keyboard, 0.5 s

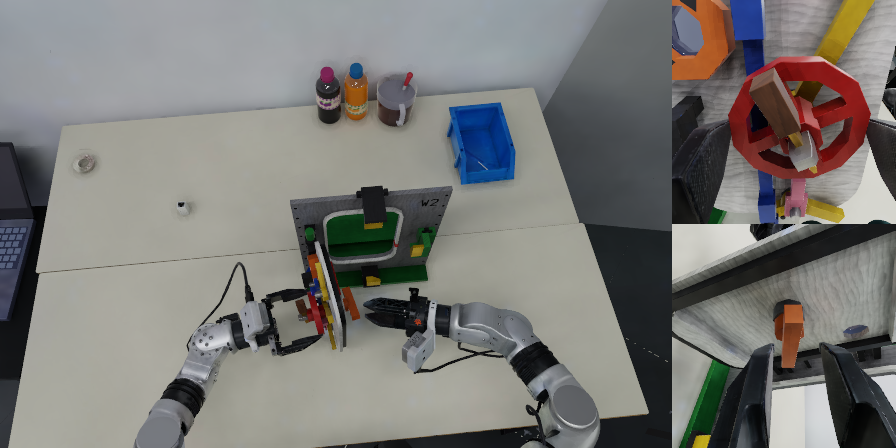R 41 826 242, -96 19 19, -11 -92 37, 25. L -62 841 241, 96 -1 27, 27 3 -96, 74. Camera 1017, -2 90 44, 100 2 0

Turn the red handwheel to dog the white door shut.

R> d5 r1 s1 L> x13
